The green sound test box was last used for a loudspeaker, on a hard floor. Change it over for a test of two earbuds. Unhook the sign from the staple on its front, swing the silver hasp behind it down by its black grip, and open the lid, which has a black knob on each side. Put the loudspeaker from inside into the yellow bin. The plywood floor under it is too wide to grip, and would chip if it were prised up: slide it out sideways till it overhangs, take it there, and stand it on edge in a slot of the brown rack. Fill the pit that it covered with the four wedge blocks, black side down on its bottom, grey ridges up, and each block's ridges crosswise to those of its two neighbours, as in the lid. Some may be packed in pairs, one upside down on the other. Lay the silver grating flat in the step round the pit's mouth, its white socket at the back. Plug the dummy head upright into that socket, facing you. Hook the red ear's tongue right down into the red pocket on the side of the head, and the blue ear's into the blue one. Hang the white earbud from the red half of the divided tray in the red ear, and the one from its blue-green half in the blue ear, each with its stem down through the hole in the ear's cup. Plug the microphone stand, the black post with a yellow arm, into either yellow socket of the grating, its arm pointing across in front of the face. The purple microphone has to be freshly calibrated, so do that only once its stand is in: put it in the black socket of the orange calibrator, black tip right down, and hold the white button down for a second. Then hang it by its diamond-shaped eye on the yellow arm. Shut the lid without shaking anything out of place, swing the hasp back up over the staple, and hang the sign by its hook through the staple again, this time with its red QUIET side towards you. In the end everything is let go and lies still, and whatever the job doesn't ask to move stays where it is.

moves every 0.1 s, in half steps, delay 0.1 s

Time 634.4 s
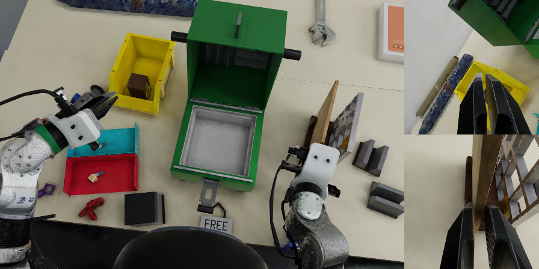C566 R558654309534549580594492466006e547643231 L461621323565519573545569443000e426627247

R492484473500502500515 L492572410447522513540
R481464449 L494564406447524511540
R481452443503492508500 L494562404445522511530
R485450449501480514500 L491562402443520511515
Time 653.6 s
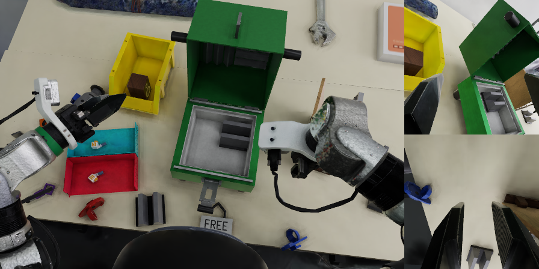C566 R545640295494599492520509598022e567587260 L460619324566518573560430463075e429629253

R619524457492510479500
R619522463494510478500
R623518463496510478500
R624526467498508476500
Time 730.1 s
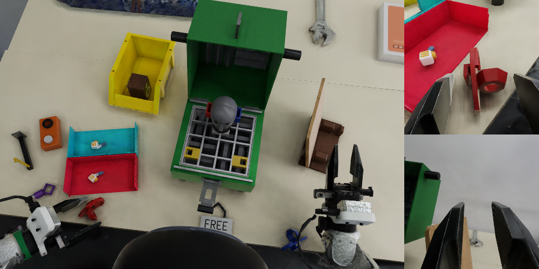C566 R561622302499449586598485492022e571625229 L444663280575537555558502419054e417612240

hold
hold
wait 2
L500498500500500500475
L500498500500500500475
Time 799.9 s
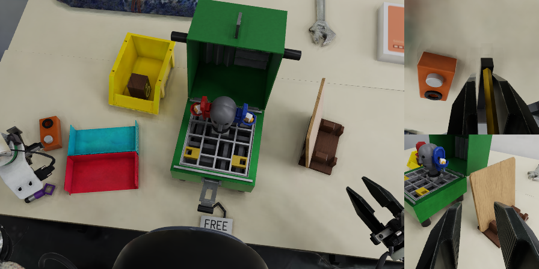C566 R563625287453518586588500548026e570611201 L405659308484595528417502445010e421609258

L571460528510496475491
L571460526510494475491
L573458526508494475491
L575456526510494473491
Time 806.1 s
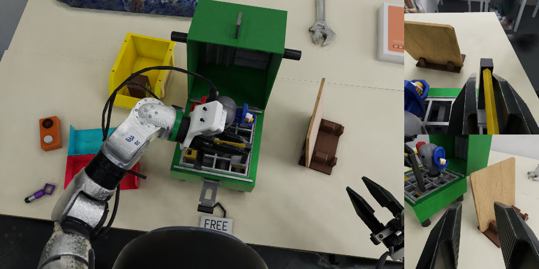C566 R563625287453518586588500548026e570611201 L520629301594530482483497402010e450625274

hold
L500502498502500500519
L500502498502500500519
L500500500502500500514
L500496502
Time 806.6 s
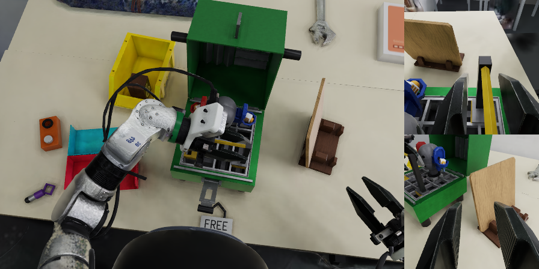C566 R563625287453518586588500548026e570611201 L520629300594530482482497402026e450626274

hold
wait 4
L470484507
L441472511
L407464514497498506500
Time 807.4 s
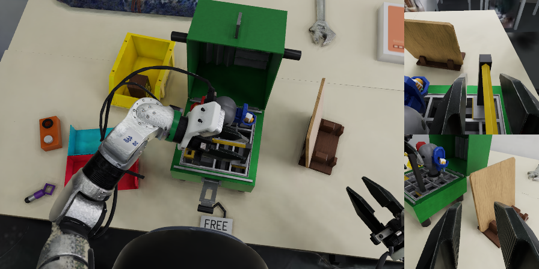C566 R563625287453518586588500548026e570611201 L517628301593531483482498402027e448624274

L393462513495496512500
L379490513491490531500
L374514509488488545500
L378538507483482560500
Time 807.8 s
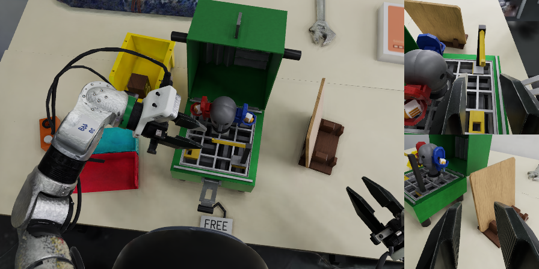C566 R563625287453518586588500548026e570611201 L497624305589543486487495401027e437617272

L384552504482480566500
L390562500480476570500
L391564498482476570500e473444488
L389564496482474572500e479446490
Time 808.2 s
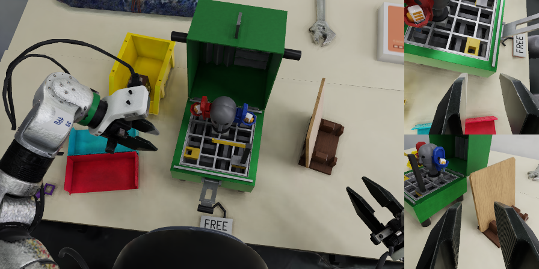C566 R563625287453518586588500548026e570611201 L477631305567573491503485401027e430608270

L387568492480474572500
L384570486480472572500
L376562485482470574500
L368554480484470574500
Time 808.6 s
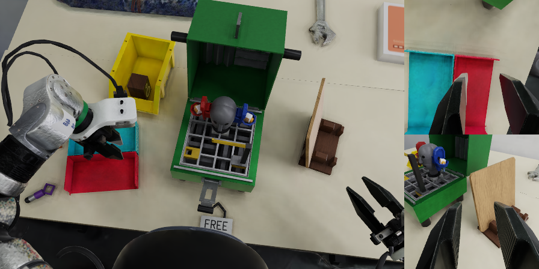C566 R563625287453518586588500548026e570611201 L462640304537592490520482404027e427601269

L361550474484472574500
L354544465486474571500e491480489
L354538459490476569500e489482487
L355542447490480563500
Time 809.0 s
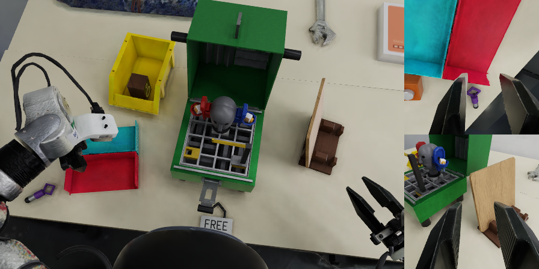C566 R563625287453518586588500548026e570611201 L437649300492598484542489410027e426598268

L360550438487484559500
L406530460493490539500
L450510484498494520500
L478500496501496508500
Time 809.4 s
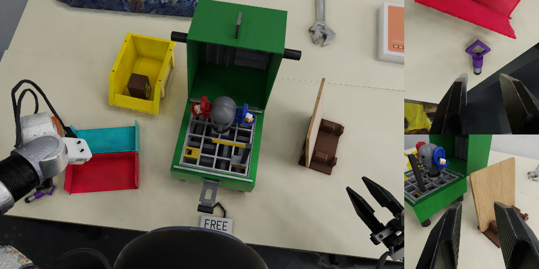C566 R563625287453518586588500548026e570611201 L419656292467591477549496413027e424598265

L484500495501496506500
L486498497501496506500
L486498497501496506500
L488500497500496504500
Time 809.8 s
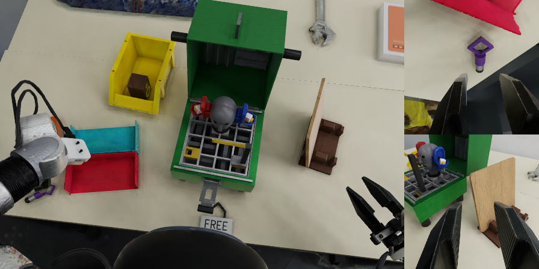C566 R563625287453518586588500548026e570611201 L418656292465591478549497413027e424598265

L492500497
L496500498
hold
hold
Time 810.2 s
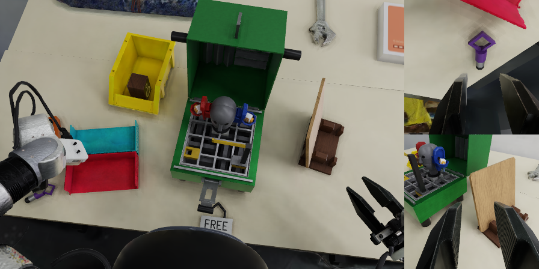C566 R563625287453518586588500548026e570611201 L417656291464590477550498414027e424598264

hold
L492524495
L483546487
L485554487500498498500
L490546495
L492532499
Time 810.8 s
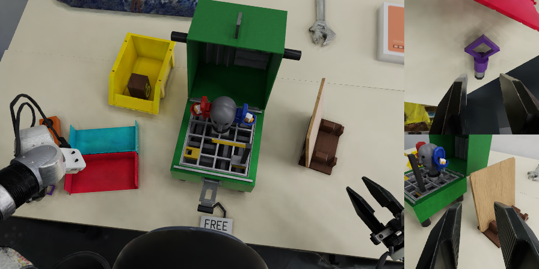C566 R563625287453518586588500548026e570611201 L414663289463590476551498414027e423601264

L494524499
L500512500
L502506500
hold
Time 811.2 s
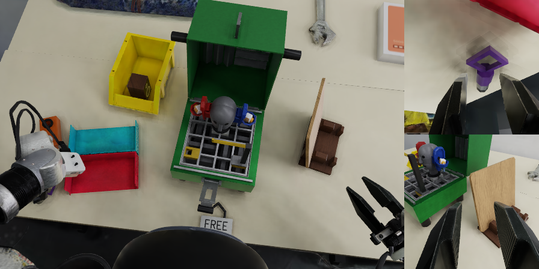C566 R563625287453518586588500548026e570611201 L412667288463590477551499414027e424604263

hold
hold
hold
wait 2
L500500500500500500479
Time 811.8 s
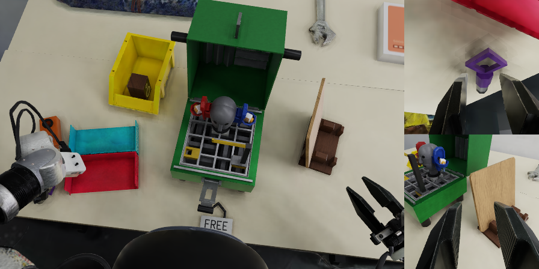C566 R563625287453518586588500548026e570611201 L413667288464590477551498414027e424604263

L500500500500500500479
L500500500500500500490
L500500500500500500494
L500500500500500500494
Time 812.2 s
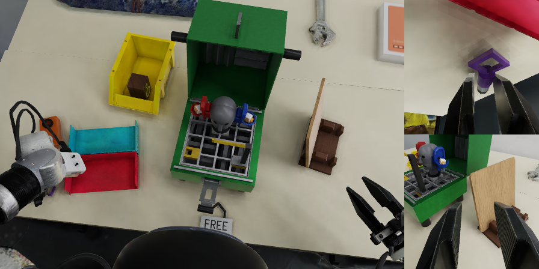C566 R563625287453518586588500548026e570611201 L413667288464590477551498414014e423603263

L500500500500500500494
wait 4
L501474508506496499490
L502446518510494499490
L507430554528482494490
L510432587543472488490
L506440596553464481490
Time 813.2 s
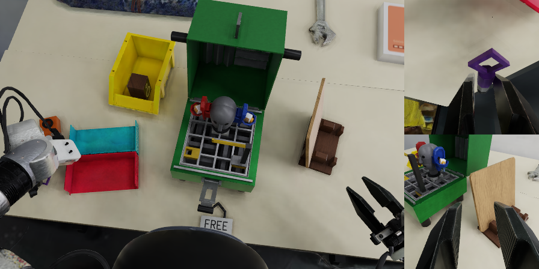C566 R563625287453518586588500548026e570611201 L413659295467593484556506418014e423600263

L506444594556462475490
L503456584558466471490
L503464582559470467490
L505474574559474463490
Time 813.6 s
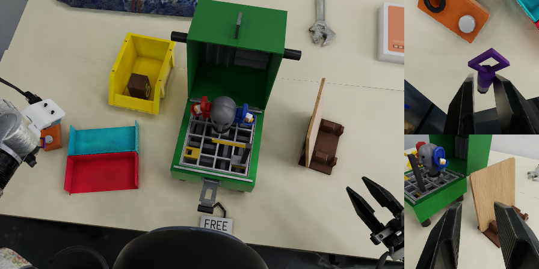C566 R563625287453518586588500548026e570611201 L413651310481598510575521437014e423599264

L502474572561476462490
L502472566563476460490
L502470564565478460490
L501468560565476460490
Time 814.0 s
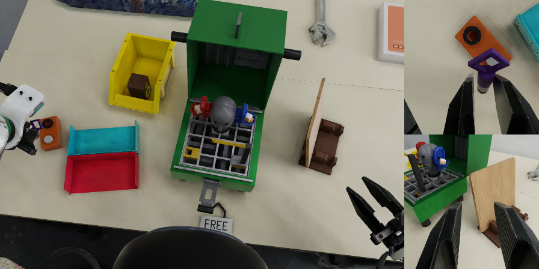C566 R563625287453518586588500548026e570611201 L412650318495593536587522455014e421601260

L503464560565476460490
L503468554567474460490e493548464
L504480548565472458490e499562464
L502488540565466460490
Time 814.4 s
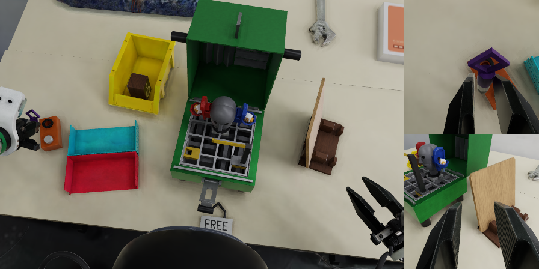C566 R563625287453518586588500548026e570611201 L411651325506574567597511479014e419608252

L499490534563464464490
L498488522542476478490
L498474518525490492490
L501480510510498499490
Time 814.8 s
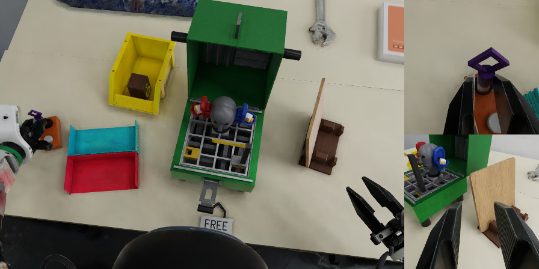C566 R563625287453518586588500548026e570611201 L411653329503551586600496498013e421619247

L505486506
L504490504
L506490503
L506492503
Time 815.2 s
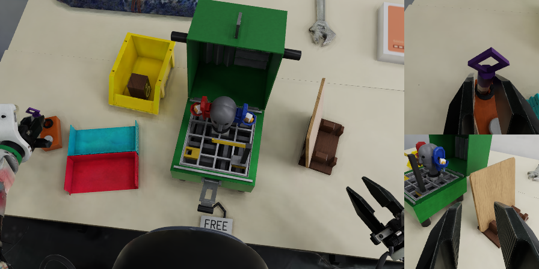C566 R563625287453518586588500548026e570611201 L410652330502549587600497500013e421620247

L504496502
hold
hold
hold
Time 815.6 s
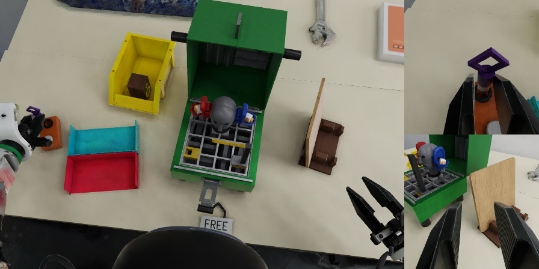C566 R563625287453518586588500548026e570611201 L411651330503548588600496499013e421620247

L500506500
L502512500
L500516500498498502490
L500512500
L500508500
L500506500
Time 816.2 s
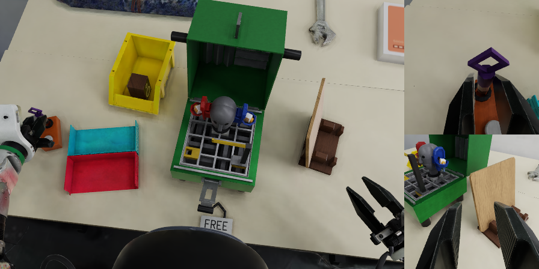C566 R563625287453518586588500548026e570611201 L411652330503547588600495500013e421620247

L500504500
hold
hold
hold
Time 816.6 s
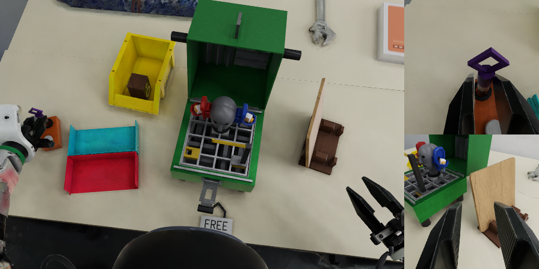C566 R563625287453518586588500548026e570611201 L411653330502548588600496500013e421621247

hold
L500508500
L498514500
L498510500
L500510500
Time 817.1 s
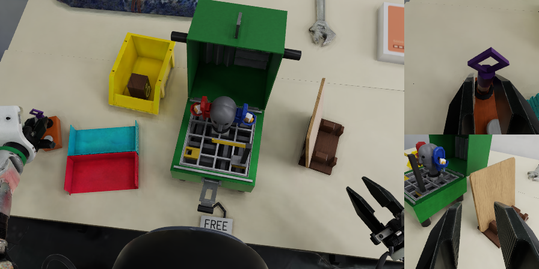C566 R563625287453518586588500548026e570611201 L411654330502548588600496500013e422621247

L500514500
L500512498
L500512498
L500512500
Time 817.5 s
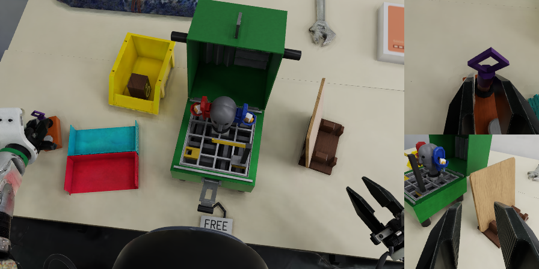C566 R563625287453518586588500548026e570611201 L411656331502548588600496500013e422622248

L500514498
L500506500
hold
hold
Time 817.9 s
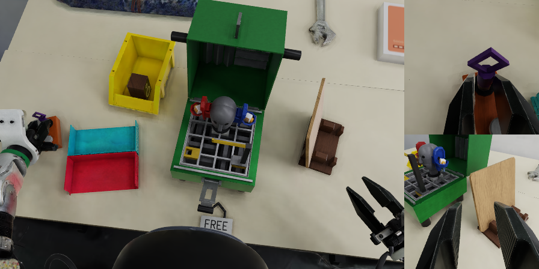C566 R563625287453518586588500548026e570611201 L411658331502548588600496500013e423623248

hold
L500502500500500502516
L500502500500500502516
L502500500500500500512
hold
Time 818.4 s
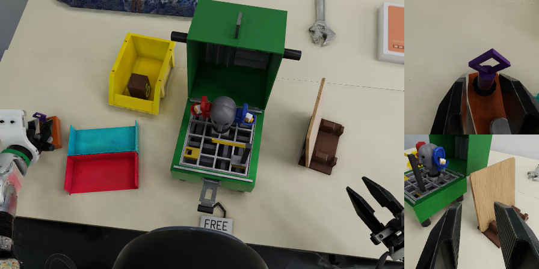C566 R563625287453518586588500548026e570611201 L411658331502548588600497500027e423623248

hold
hold
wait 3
L498486474
L498470452
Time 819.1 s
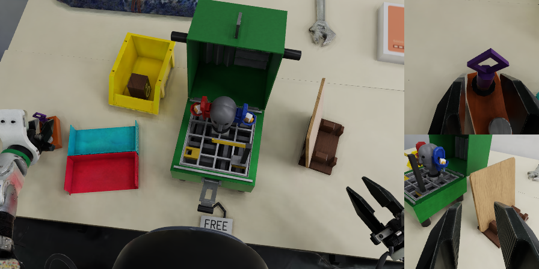C566 R563625287453518586588500548026e570611201 L411658330501549587600497500028e422622247

L500458456490510501500
L504448478480520502500
L499468492460524502500
L499494492446522501500
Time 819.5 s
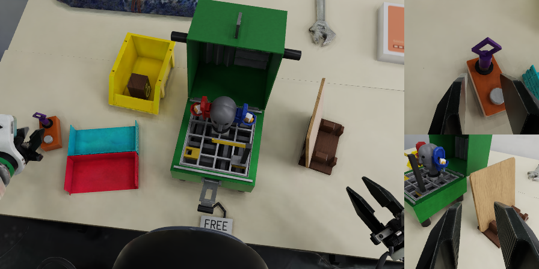C566 R563625287453518586588500548026e570611201 L410651323507557582600500492028e418615243

L495510488446510501500
L490526475446500505500
L492524475452498506500
L492516481459498508500
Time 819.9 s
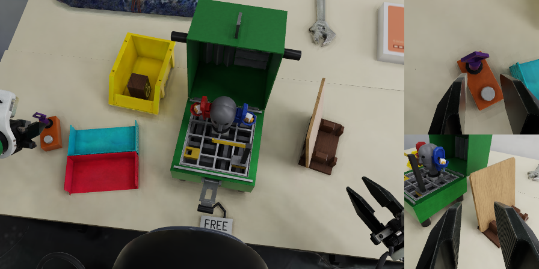C566 R563625287453518586588500548026e570611201 L412649324514574566599497483028e418608252

L498526474447492511500
L511540467435486514500
L503536468451488512500
L483524469471490513500
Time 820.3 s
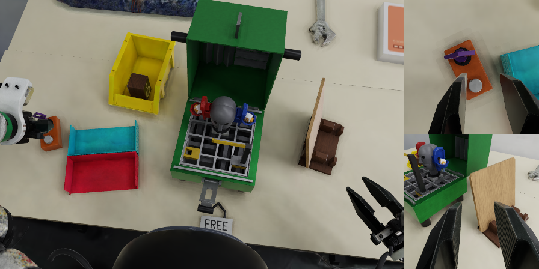C566 R563625287453518586588500548026e570611201 L417651323510591541599496486028e424604264

L480512480489494507500
L489504493
L496500498
L496500498
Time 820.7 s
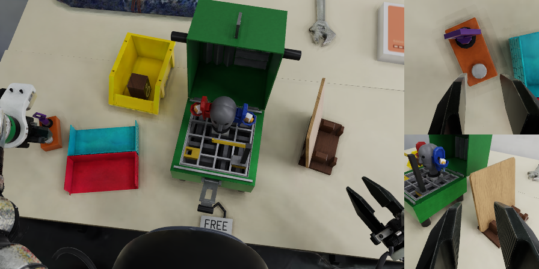C566 R563625287453518586588500548026e570611201 L415653320505594533599498489028e426604267

hold
hold
L498510500500500500471
L498520500500500500471
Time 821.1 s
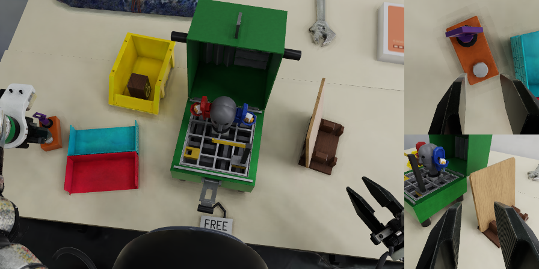C566 R563625287453518586588500548026e570611201 L415654320505594533599499489022e426604267

L498528500500500500486
L500528500
L500518502
L500516502
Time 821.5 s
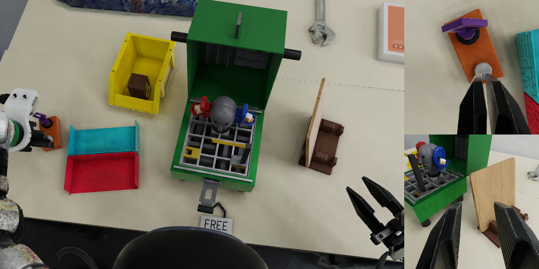C566 R563625287453518586588500548026e570611201 L414658320504595532599499489000e426606267

L502516502
L502518502
L502518502
L502518500
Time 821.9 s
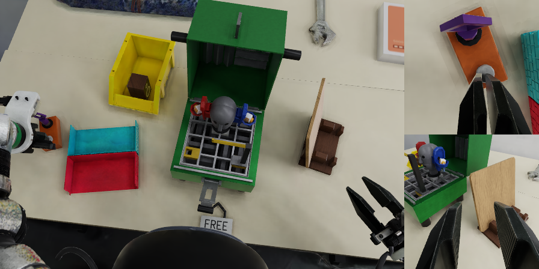C566 R563625287453518586588500548026e570611201 L414660320504595532599499489000e427607267

L504514498
L504512496
L506512495
L503512494
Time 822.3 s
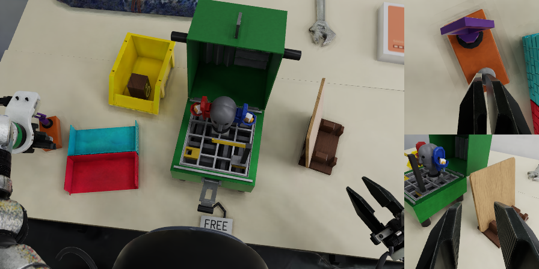C566 R563625287453518586588500548026e570611201 L414661321504594534599499489000e427607267

L503512494
L504512496
L503512494
L503512494
L505512493
L503512494
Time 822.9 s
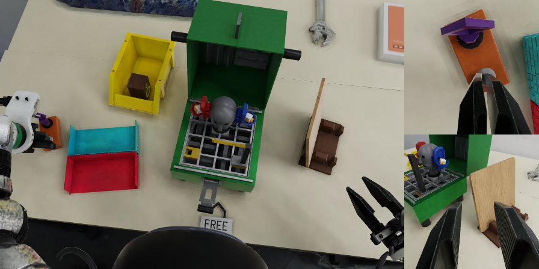C566 R563625287453518586588500548026e570611201 L414661321504594534599499489000e427607267

L503512494
L503512494
L503512494
L503512494
L505512493
L505512493
L505512493
L503512494
L503512494
L503512494
L506486495498500498530
L506460495498500498530
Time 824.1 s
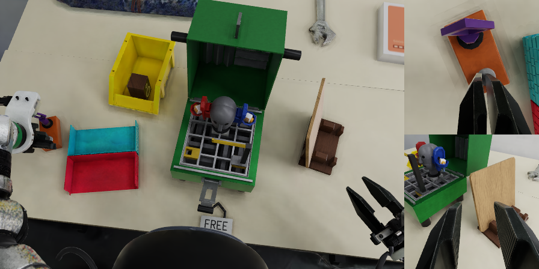C566 R563625287453518586588500548026e570611201 L413660321504594534599500489005e426607266

L500446502515504493520
L491444513535504489500
L493462517543506486500
L508470527545508486500
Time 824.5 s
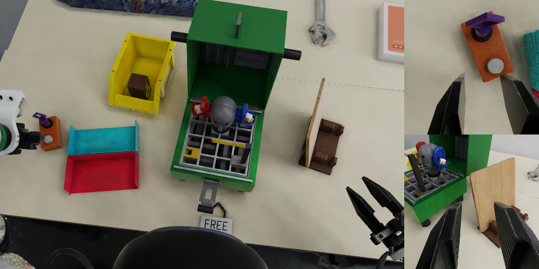C566 R563625287453518586588500548026e570611201 L410654319505591541599499489029e422605261

L508478525543506488500
L502476524543504490500
L500474520555500491500
L498470520570498492500
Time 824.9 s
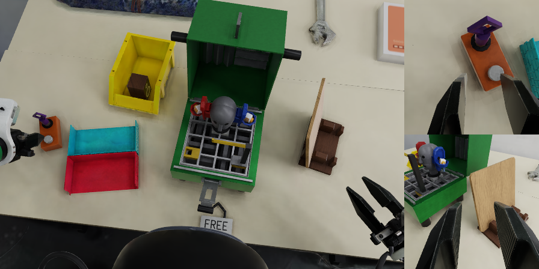C566 R563625287453518586588500548026e570611201 L410655319511580559599497486029e419609252

L504458524580494491500
L507446532584488493500
L506462518576478497500
L505482506572470500500
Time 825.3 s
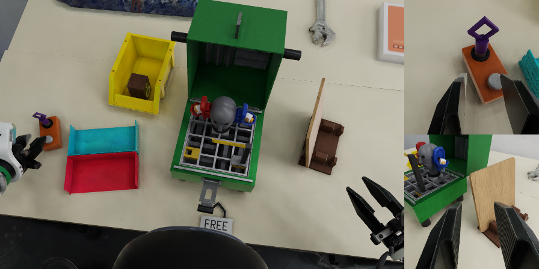C566 R563625287453518586588500548026e570611201 L411655320510551585599496490029e418617240

L500486500546480502500e534560473
L492480501524490504500
L484480499508496505500
L490490499
